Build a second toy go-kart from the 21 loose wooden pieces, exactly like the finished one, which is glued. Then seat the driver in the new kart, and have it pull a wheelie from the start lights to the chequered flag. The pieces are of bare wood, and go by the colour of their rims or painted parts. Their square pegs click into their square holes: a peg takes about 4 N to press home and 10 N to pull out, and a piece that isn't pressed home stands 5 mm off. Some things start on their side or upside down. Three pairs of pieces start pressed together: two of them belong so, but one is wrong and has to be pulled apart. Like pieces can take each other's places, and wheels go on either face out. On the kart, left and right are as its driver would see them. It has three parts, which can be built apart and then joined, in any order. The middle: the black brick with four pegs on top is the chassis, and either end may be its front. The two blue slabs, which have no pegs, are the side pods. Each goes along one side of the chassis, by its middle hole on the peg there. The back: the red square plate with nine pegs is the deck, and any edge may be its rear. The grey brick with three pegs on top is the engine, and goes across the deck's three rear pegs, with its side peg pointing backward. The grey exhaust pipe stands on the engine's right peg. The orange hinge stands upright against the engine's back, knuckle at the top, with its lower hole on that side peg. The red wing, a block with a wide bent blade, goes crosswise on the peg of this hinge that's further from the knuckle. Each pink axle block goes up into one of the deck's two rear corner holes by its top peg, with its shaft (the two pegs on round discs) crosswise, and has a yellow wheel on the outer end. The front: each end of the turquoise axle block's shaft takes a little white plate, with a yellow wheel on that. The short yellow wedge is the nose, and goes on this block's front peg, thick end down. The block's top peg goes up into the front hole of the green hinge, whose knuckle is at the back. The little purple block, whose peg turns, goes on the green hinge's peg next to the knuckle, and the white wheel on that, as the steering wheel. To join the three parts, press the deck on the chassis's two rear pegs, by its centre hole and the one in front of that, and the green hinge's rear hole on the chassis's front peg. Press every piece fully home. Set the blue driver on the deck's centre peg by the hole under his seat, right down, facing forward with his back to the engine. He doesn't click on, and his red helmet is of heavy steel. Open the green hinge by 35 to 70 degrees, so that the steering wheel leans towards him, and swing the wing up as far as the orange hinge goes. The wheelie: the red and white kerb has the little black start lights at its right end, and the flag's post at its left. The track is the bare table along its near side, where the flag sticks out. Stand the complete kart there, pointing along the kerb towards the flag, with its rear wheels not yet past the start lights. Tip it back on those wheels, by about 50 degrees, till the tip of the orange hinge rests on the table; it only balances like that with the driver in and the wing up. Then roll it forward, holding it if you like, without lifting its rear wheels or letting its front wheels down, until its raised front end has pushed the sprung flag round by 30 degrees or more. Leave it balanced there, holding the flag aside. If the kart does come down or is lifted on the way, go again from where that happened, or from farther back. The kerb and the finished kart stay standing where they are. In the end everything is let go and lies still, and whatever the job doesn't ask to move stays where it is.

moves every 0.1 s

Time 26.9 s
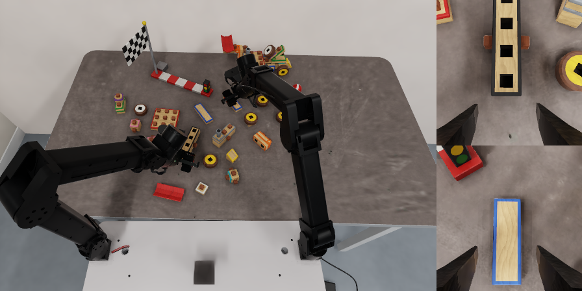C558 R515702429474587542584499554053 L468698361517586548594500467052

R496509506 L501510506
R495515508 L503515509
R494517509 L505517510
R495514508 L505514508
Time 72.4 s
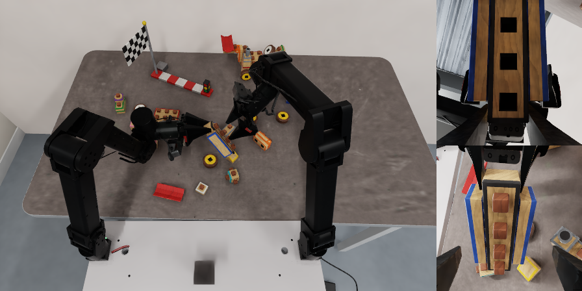C558 R508673370439573469494535594083 L494666370600495506496539592031

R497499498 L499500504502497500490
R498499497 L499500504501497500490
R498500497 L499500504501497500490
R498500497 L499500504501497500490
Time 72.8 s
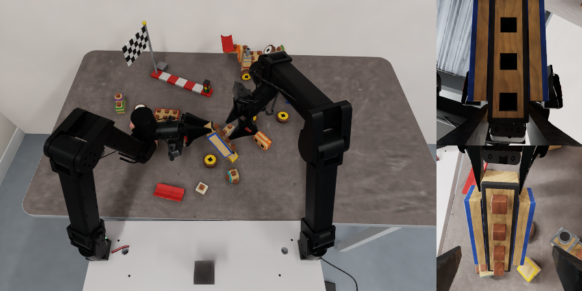C558 R508673370438572469493535593083 L494666370600495506496538592031

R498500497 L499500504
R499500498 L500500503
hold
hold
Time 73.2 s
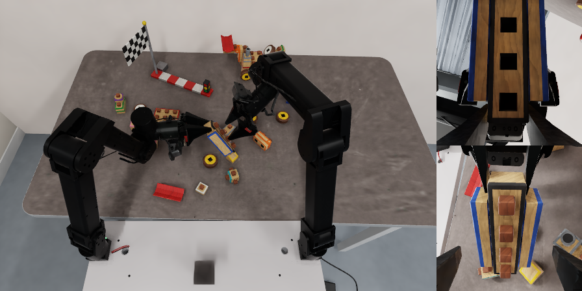C558 R508673370438571468493536593083 L494666371600495508494538592031

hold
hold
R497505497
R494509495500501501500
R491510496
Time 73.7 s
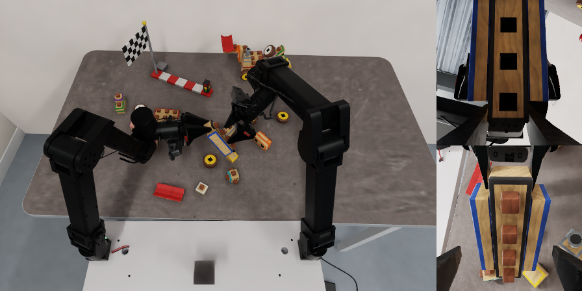C558 R506676368438571466492537592083 L494666371600495508494538592031

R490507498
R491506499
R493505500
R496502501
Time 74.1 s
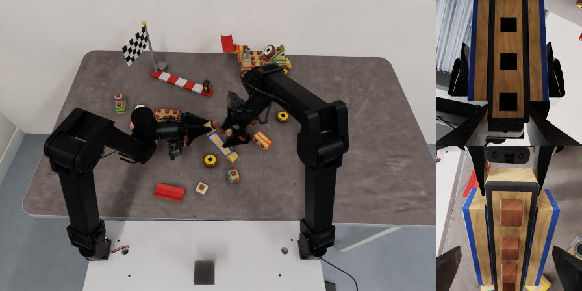C558 R503679366438571467492537593083 L494666371600495508494538592031

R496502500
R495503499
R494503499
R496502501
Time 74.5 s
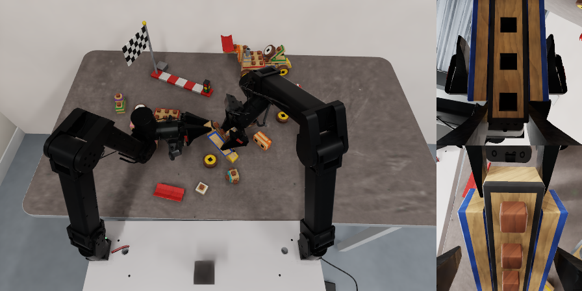C558 R502681365438571466492537592083 L494666371600495508494538592031

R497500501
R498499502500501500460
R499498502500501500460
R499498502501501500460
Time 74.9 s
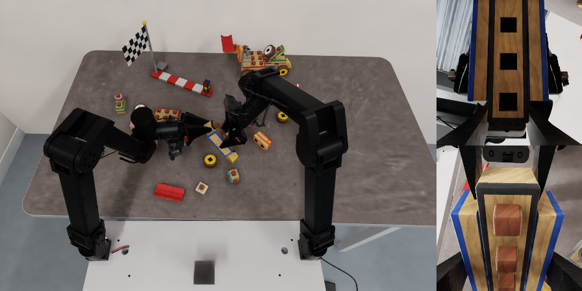C558 R502681366438571467493537593063 L494666371600495508494537593031

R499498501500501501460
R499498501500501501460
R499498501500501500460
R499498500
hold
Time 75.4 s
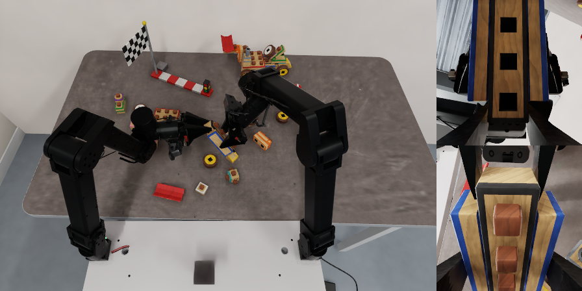C558 R502681366438571467493537593063 L494666371600495508495537593031

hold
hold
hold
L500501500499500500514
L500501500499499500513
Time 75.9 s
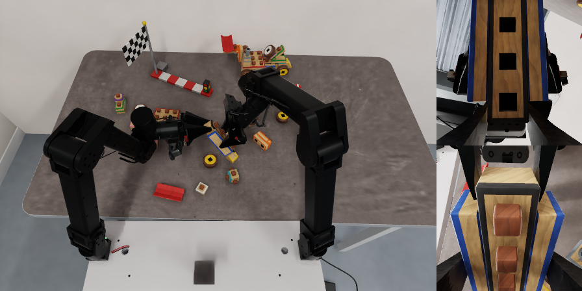C558 R501681365437571467495538592063 L494666371599495509494538592037

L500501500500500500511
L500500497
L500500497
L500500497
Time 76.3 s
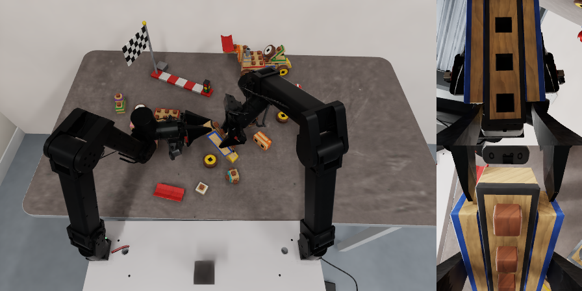C558 R501681365437571467495538592063 L494666371599495509493538592044

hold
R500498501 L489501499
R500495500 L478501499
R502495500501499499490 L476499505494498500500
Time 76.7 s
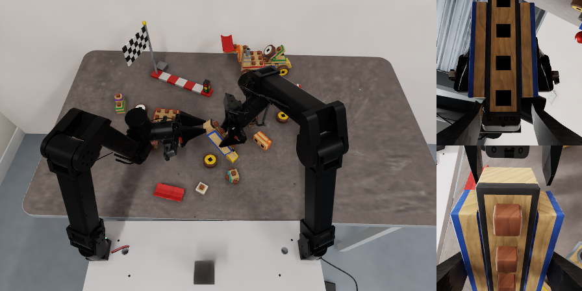C558 R501680366437571468494537593063 L489667371599495509493539592044

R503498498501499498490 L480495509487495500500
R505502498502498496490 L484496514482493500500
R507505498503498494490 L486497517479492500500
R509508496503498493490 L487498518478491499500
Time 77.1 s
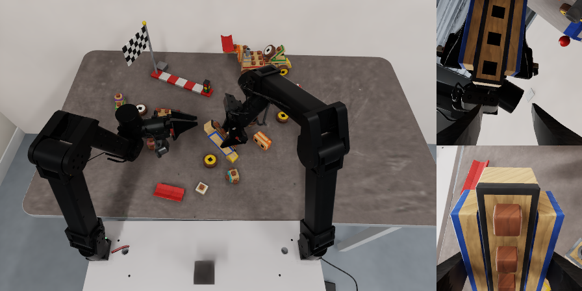C558 R503680365440574468493535593063 L483665376598498518487556581044

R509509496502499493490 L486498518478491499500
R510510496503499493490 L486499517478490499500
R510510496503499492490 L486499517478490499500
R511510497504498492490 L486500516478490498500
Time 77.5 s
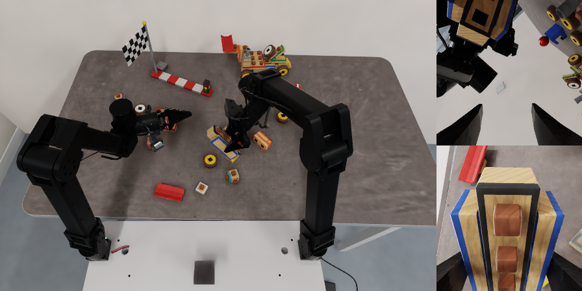C558 R506683363447579469494533594063 L478664382596502529479575562044

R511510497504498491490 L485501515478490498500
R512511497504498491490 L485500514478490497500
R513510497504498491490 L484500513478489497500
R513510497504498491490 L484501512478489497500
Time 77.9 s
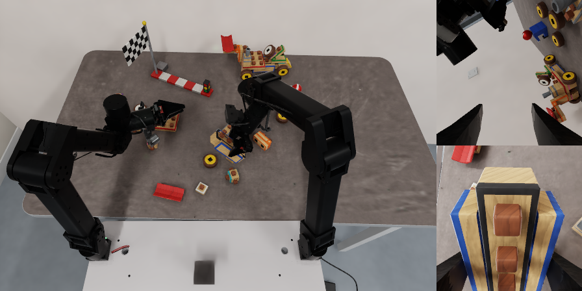C558 R510686361455585471495530595063 L472663387591508540475589538044

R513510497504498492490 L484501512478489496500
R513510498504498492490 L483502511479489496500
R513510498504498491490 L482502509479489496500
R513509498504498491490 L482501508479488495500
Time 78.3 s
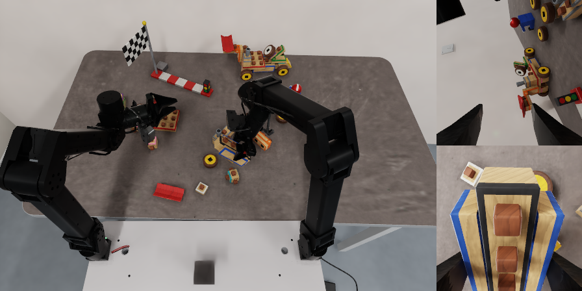C558 R514689360463589474495526596063 L466664391585516549476597511044

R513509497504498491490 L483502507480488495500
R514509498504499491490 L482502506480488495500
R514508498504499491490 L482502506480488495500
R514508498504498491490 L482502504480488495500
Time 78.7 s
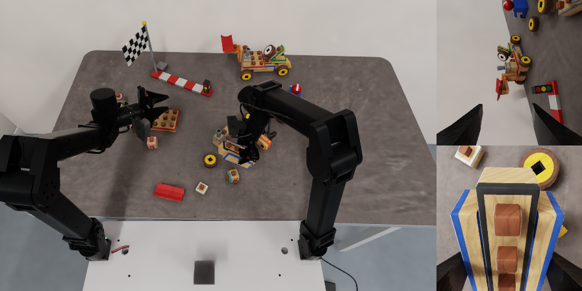C558 R518692358472593477495522597063 L459664393579523557482597484044

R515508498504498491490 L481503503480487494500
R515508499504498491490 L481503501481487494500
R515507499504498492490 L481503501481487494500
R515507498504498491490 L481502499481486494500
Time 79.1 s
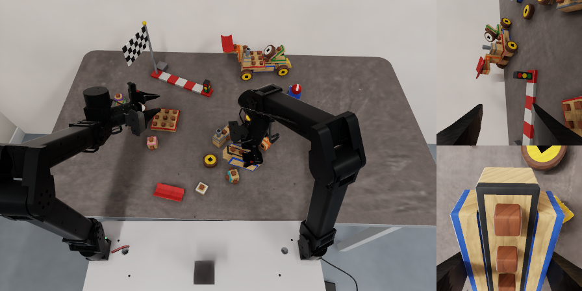C558 R522694357481596480494519598063 L452665393571532563493592460044

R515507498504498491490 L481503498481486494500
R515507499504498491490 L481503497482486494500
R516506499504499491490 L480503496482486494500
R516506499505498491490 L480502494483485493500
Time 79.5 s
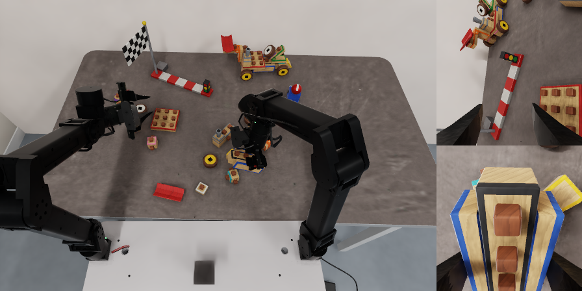C558 R527697356490598484494515599063 L445666392562542566508581441044

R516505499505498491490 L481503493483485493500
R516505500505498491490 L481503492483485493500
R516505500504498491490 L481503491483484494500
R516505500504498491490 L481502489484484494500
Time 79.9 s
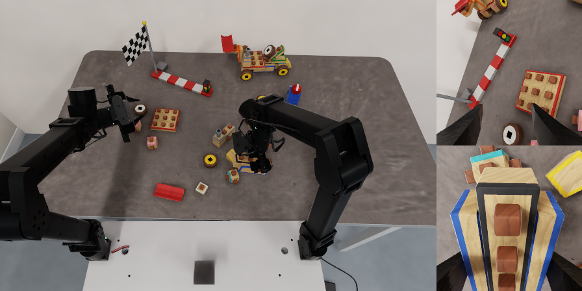C558 R531698355498599488493512599063 L437668389552552568526566429044

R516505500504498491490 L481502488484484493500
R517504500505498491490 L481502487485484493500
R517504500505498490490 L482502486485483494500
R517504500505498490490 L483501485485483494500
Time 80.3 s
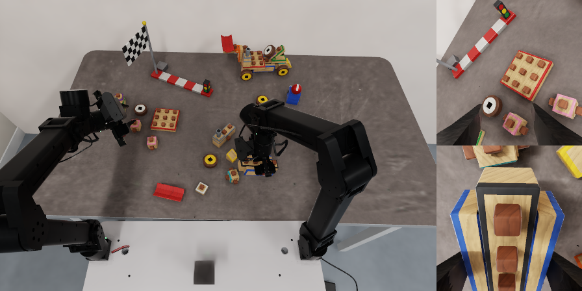C558 R536700354507599493491508599063 L430669384542561567546549426044

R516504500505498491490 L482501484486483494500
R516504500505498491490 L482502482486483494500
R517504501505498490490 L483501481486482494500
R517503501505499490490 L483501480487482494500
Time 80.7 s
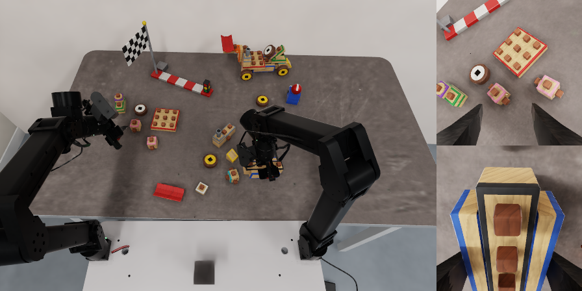C558 R541702353516599497489505599063 L424670377533570563564532431044

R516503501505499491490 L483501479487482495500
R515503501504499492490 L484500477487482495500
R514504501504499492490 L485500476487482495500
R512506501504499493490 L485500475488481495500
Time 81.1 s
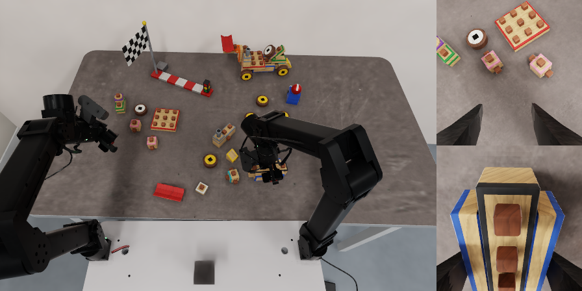C558 R545704352523597501488502599063 L418671368523579557580517443044

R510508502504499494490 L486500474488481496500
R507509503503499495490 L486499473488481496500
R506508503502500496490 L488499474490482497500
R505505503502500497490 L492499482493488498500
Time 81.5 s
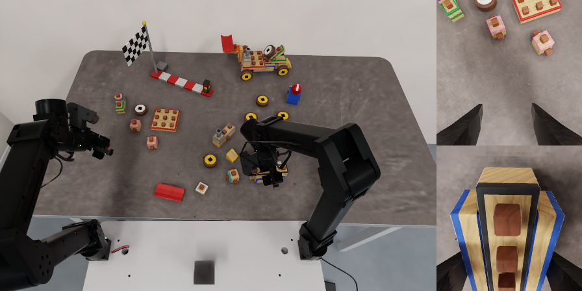C558 R546707352525597502487501599063 L413671359515585550591508459044

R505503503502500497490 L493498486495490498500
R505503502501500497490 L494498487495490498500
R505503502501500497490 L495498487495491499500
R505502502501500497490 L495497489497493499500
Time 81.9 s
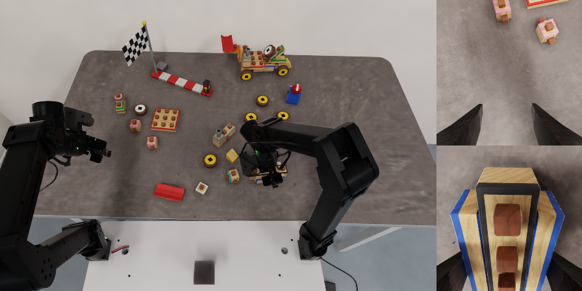C558 R545708352525597503487501599063 L411671354511589545596503471044

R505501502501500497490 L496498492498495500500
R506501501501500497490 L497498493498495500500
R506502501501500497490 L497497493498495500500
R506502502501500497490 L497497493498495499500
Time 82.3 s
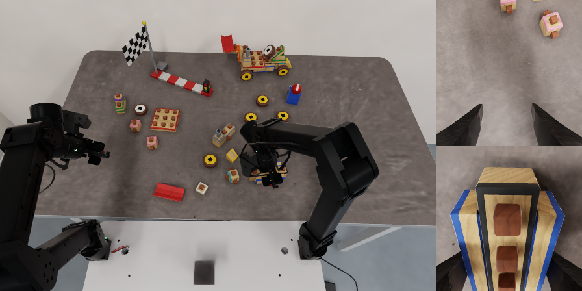C558 R546709352525597503486501599063 L410671351509590543597501476044

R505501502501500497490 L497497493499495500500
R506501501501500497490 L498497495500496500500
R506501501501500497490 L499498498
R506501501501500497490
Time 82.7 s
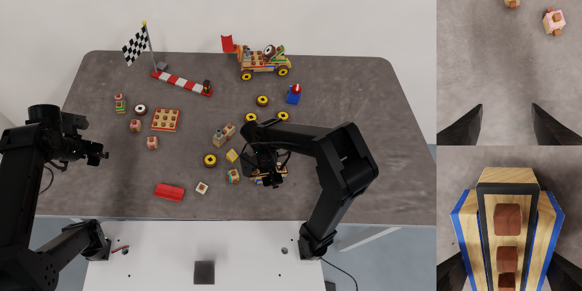C558 R546709352525597503486501599063 L409671349508590542598501480044

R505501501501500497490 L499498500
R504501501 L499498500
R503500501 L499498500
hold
